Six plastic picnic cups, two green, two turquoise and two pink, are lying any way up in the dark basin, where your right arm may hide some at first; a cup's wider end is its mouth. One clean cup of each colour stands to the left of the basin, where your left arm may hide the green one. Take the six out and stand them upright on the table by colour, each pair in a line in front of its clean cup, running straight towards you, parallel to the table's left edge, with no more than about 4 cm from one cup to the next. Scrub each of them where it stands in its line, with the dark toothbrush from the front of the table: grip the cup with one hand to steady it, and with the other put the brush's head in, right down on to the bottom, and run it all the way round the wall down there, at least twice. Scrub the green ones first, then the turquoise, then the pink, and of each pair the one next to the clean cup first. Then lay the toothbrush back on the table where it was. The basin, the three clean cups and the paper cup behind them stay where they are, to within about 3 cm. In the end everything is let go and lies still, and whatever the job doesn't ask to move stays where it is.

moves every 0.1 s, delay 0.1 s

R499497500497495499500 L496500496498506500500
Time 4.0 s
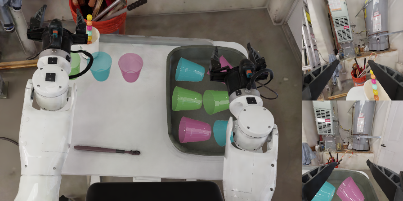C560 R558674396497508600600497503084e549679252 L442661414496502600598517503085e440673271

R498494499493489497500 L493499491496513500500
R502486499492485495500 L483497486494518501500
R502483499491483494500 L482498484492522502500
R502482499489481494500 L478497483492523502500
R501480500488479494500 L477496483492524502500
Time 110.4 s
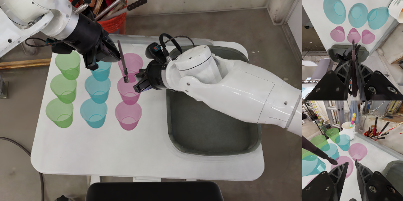C560 R492689380449571548573507568017e591628304 L484657371561578511488496599012e398605300

L498501501
L498501501
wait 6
R500505501
R500510501
R500516501
R500518501
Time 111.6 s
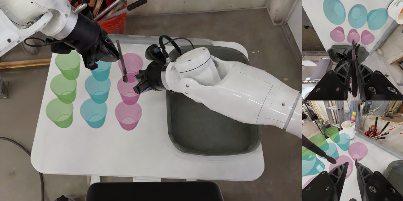C560 R492692380448571548573507568017e590629304 L484657371561578511487496599012e398606300

R500517500 L501507501
R500514500 L502514501
R500507500500500500482 L503523501
R501502500500501500482 L503528501
R500500500500500500494 L503533500
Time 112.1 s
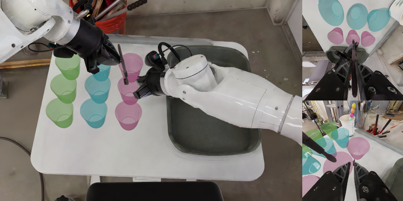C560 R492697381449571548573507568003e589631304 L484665372561578512487495599012e398608301

L503535499
L502532499
L502528499
L502520499
L502514499
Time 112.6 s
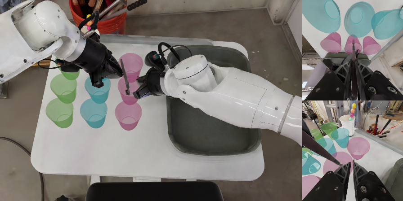C560 R492697381448571548573507568003e589631304 L485678372561578512487496599012e400613302

L501506500
L501502499
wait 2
L501501500
L501502500
L501503499
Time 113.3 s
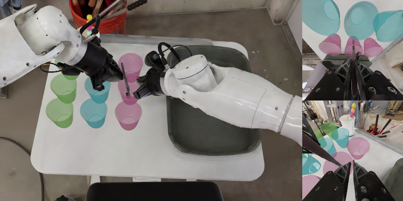C560 R492697381449571548573507568003e589631304 L485681372561578511487496599012e400614302

L501503500
L501503500
L500503500
L500503500
L500500500
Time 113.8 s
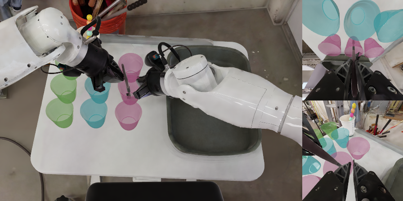C560 R492697381449571548573507568003e589631304 L485681372561578511487496599012e401614303

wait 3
L498499497497500503490
L496498494494500506490
L494498499498500507490
L493498504504500508490
L496499506508500505490
